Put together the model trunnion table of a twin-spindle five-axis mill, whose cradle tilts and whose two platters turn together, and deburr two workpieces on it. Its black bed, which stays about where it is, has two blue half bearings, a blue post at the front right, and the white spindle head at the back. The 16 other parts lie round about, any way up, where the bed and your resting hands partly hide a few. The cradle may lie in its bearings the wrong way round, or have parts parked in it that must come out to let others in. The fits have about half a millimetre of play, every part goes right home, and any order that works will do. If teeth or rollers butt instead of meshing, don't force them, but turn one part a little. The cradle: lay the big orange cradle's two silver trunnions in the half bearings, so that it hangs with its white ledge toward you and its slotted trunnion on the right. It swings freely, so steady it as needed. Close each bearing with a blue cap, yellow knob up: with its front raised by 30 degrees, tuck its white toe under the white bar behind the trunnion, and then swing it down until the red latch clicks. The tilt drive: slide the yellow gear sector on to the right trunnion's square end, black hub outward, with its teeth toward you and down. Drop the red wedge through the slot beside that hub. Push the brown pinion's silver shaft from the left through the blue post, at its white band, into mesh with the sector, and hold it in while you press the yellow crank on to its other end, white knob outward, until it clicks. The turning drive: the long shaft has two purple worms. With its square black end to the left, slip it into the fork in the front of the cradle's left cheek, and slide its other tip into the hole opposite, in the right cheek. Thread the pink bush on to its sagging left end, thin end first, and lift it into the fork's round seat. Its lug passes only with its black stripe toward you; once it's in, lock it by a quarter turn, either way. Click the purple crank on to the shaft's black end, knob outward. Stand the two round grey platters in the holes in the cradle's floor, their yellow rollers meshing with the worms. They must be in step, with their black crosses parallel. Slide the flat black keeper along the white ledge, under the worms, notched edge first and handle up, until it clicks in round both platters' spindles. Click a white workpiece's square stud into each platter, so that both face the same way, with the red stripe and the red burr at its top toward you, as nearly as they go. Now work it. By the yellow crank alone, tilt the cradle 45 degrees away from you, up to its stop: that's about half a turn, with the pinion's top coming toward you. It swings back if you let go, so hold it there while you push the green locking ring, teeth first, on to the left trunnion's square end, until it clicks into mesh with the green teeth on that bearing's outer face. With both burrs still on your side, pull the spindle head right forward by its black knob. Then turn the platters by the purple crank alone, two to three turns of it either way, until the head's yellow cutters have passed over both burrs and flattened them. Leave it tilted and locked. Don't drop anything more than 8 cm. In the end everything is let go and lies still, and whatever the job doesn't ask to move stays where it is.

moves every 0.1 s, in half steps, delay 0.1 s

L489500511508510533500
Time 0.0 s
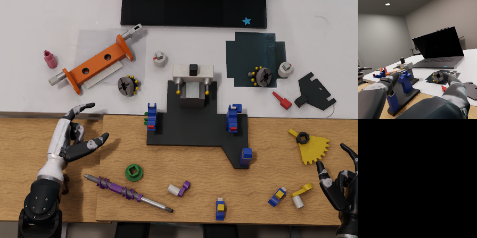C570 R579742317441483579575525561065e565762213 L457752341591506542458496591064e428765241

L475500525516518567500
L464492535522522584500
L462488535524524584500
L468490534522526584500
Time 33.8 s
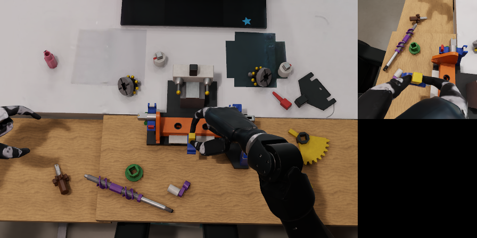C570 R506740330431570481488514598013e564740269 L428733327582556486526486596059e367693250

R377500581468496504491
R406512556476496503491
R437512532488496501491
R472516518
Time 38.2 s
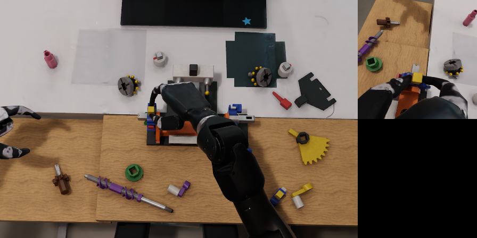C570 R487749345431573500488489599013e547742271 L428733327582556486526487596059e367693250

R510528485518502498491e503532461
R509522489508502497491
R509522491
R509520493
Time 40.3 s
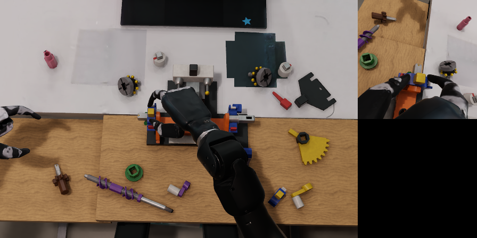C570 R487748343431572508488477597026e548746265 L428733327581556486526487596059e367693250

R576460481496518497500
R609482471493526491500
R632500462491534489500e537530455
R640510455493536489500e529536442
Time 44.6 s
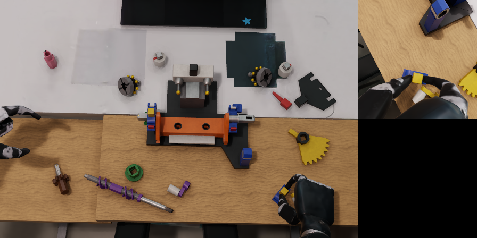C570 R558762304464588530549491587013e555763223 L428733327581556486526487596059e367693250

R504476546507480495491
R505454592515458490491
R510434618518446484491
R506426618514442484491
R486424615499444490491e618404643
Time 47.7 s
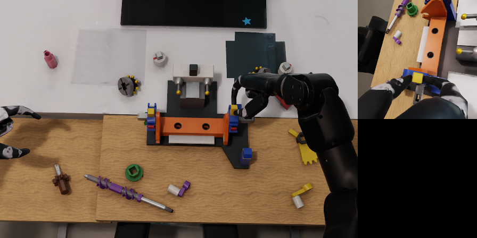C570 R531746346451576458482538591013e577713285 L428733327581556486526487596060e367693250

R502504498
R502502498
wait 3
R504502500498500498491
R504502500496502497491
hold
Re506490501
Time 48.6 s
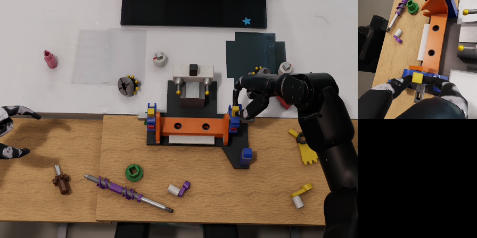C570 R532747345452576457483540590013e577713285 L428733327581556486526487596060e367693250

Re506490501
hold
hold
hold
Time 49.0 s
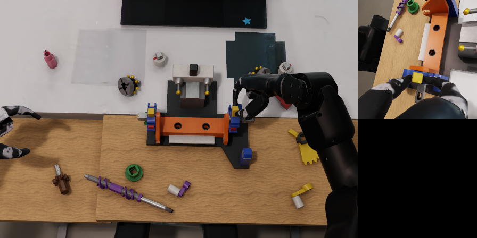C570 R532747345453576456483541590013e578712285 L428733327581556486526487596060e367693250

R495498505
R491498507502500502491
R491498507
R493498509
R491498511e499474510
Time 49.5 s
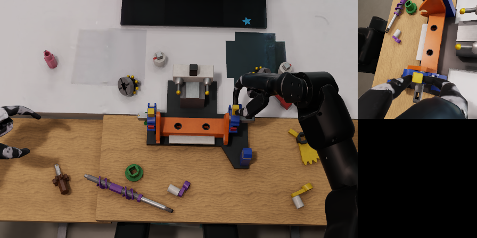C570 R532747346452576457485541590013e578711285 L428733327581556486526487596060e367693250

R493498509e501476508
R499496508
R496496502
R496496500
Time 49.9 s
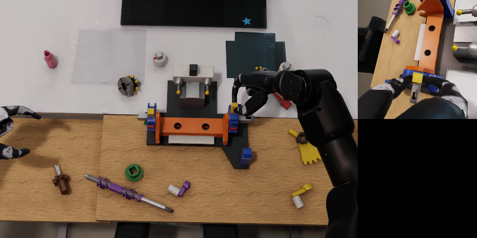C570 R532748347452576457484541590013e578709286 L428733327581556486526487596060e367693250

R496496500
R496498500
R496498500
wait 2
R504500498508500501491
R508504497518502500491
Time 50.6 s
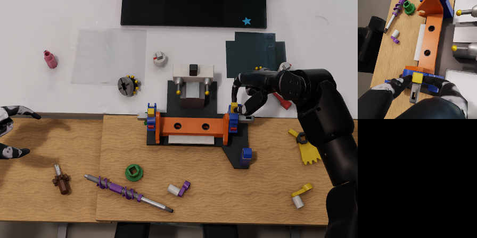C570 R531747347452577458484540590013e578710286 L428733327581556486526487596060e367693250

R505506493532504500491
R505510489540502499491
R507512489544502499491
R509514489544502499491
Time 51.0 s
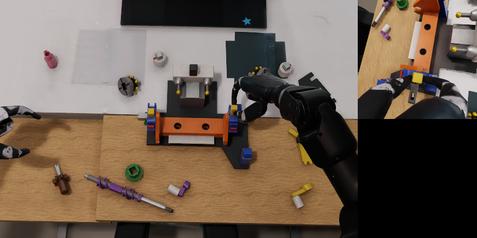C570 R531748346453585475484519597013e585716279 L428733327581556486526487596060e367693250

R508518487542502499491
R508522485538502499491
R512526484528502499491
R512528482520502498491
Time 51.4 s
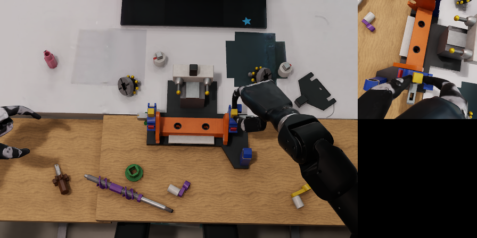C570 R531749344454589501484491598013e591724271 L428733327581556486526487596060e367693250

R510522487508502499491
R509520489e498520484
R509518491e497514490
R507520491
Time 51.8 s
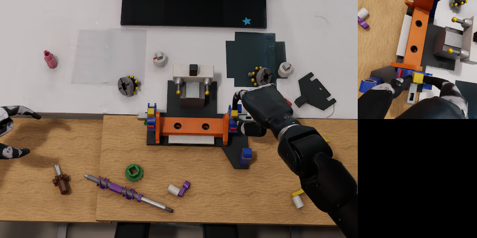C570 R532749344453588509485482597014e591728267 L428733327581556486526487596060e367693250

R507518491496500497491
R507518491496500497491
R507518491496500497491
R507518491496500497491
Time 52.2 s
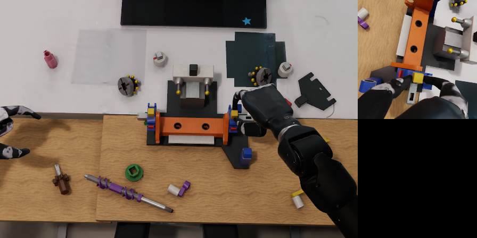C570 R532749344453588509485482597014e591729267 L428733327581556486526487596060e367693250

R503510496498500498491
R500500500
R500502500500500500523
R500502500500500500523
R502502500500500500514
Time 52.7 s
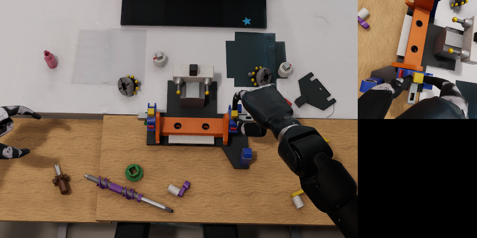C570 R532750343453588508485483597020e591729267 L428733327581556486526487596060e367693250

R502502502500500500505
hold
hold
hold
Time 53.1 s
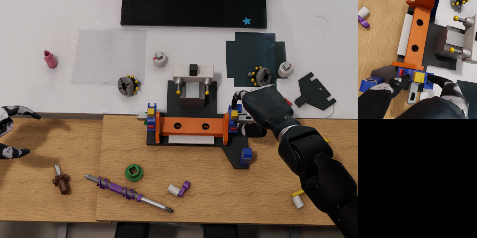C570 R532750343453588508485483597026e591729267 L428733327581556486526487596060e367693250

R512476497
R522452495502502498500
R545458492498512496505e519492490
R562474495495524495505e516504482
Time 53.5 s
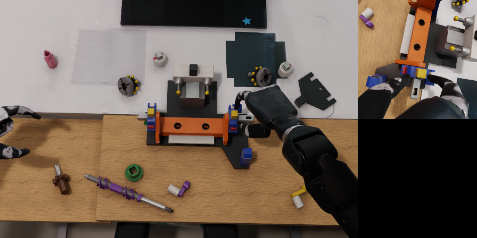C570 R534746342454589508486484598027e593728266 L428733327581556486526487596060e367693250

R589520489489544495508
R608562479481558494507
R619582471477564493509
R609584469478566499507
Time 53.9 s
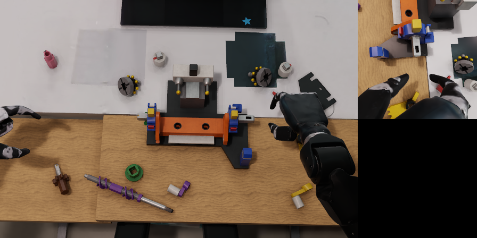C570 R555749341465592516517490598033e593733260 L428733327581556486526487596060e367693250

R589590467478562505509
R581590472478558505507
R539578485485536506505
R496564497493512507500
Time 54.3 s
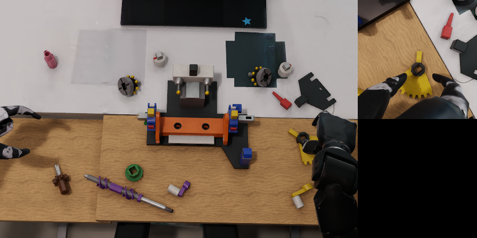C570 R575764337475595517555500584039e581746254 L428733327581556486526487596060e367693250

R484536502e455520495
R490514499e466514500
R492504499
R494502499
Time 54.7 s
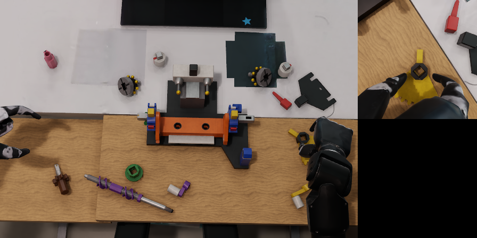C570 R575770337474595516557502582039e574750253 L428733327581556486526487596060e367693250

hold
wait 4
R497508504
R495516507
R497516508
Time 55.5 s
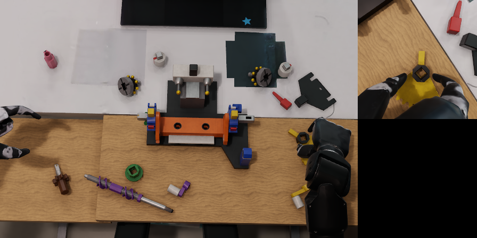C570 R574771337473595515558503582039e573750253 L428733327581556486526487596060e367693250

R499510510e460510505
R499504508502500500467e462508505
R489502505502502504467
R492498503502500502486
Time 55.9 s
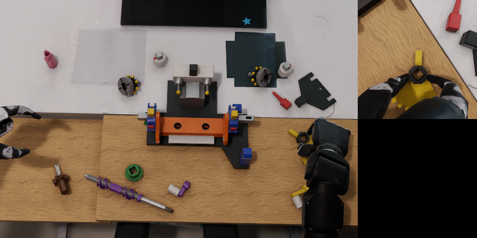C570 R574773338474595515558503581026e569751253 L428733327581556486526487596060e367693250

R496498502502500502488
R498498502502500500488
R498498502500500500488
R500482504
R504466503502500500490
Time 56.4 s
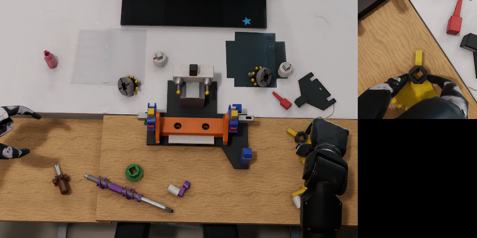C570 R574773338473595515558503582026e568751253 L428733327581556486526487596060e367693250

R504450503
R507440505e479490525
R507456505e474494521
R495476509
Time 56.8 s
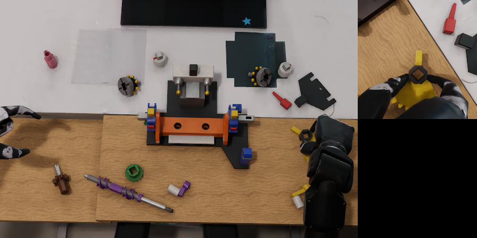C570 R575766338474595515558502581026e567750255 L428733327581556486526487596060e367693250

R492494503
R498496502
hold
hold
hold
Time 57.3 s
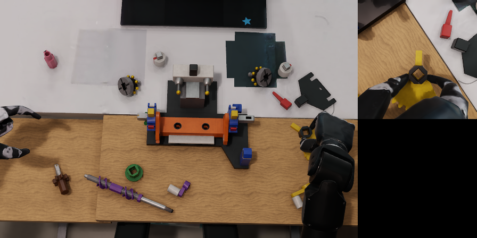C570 R574765338473595516558502582026e566750257 L428733327581556486526487596060e367693250

hold
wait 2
R496480500491480523490
R494458503482458549490
R513438510481456559490
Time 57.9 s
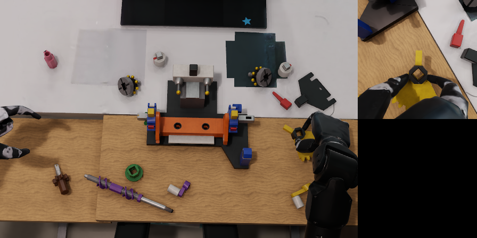C570 R568763338457590507545515588026e569747259 L428733327581556486526487596060e367693250

R544436511480464551490
R528444513479470557490
R508450513475472561490
R492464515474486568490
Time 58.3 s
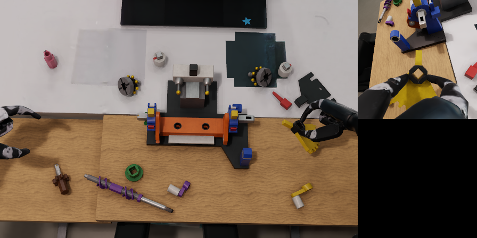C570 R568753339424562478506540592026e588730267 L428733327581556486526487596060e367693250

R484470518472500572490
R474488515470520570490
R463500514466538569490
R453520508465550557490e493602428
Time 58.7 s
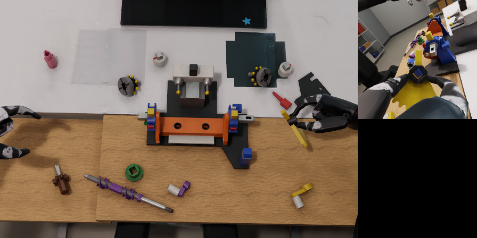C570 R565749342404516475487552584026e589720274 L428733327581556486526487596060e367693250

R447540496463556545490
R451562478457556531490
R449560476457556527490
R452558468467530510490
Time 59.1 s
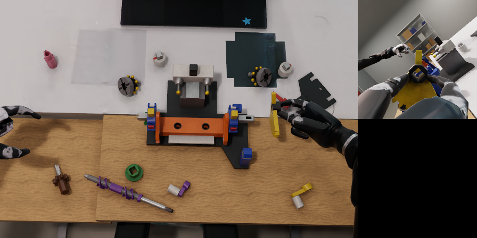C570 R555750346403480516498568573026e589736261 L428733327581556486526487596060e367693250

R469550474475516497490
R486528482489506495490
R497512492
R503506496
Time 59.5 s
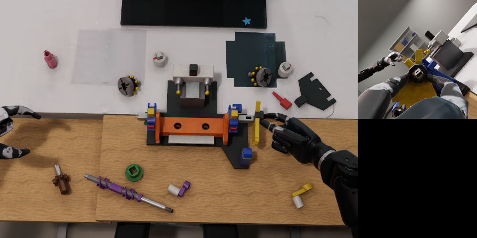C570 R548756343406481529504576565026e595737254 L428733327581556486526487596060e367693250

R503506496
R504506498
R504506498
R504504498
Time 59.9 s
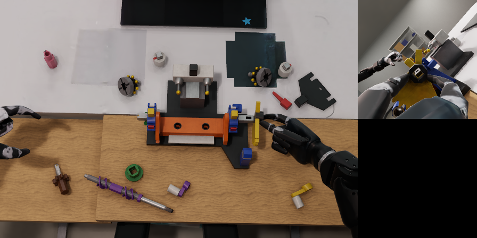C570 R548756343406481529504576565026e595737254 L428733327581556486526487596060e367693250

R504504498
hold
hold
hold
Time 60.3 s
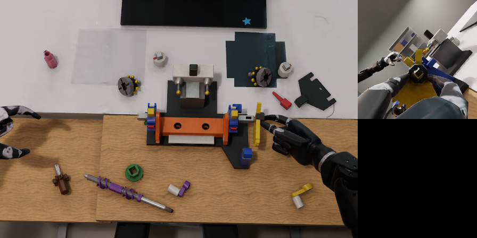C570 R549757342406481529505577564026e595737254 L428733327581556486526487596060e367693250

hold
R502500502498492502490
R504502502498486504490
R507500505500492502490
R503492508e507484511
R498492504e507488507
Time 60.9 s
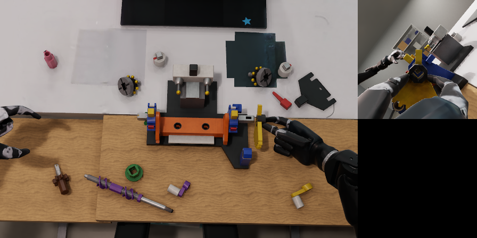C570 R550758342405479525500578562026e595735255 L428733327581556486526487596060e367693250

R500496504
R500494504
R500496502
hold
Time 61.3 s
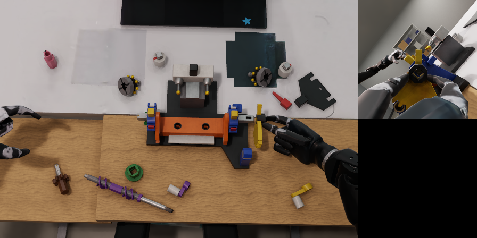C570 R549757342405480525500578563026e596734256 L428733327581556486526487596060e367693250

hold
hold
hold
hold
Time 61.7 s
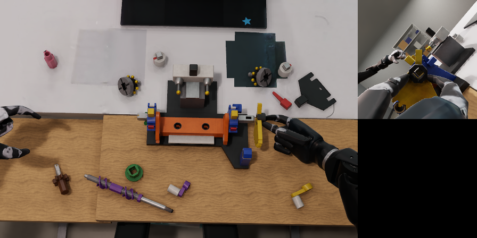C570 R549757342405480524500577564026e596734256 L428733327581556486526487596060e367693250

R494502501500498502490
R490504501502498504490
R486502500
R484502498e509486507
R483504496e513482508
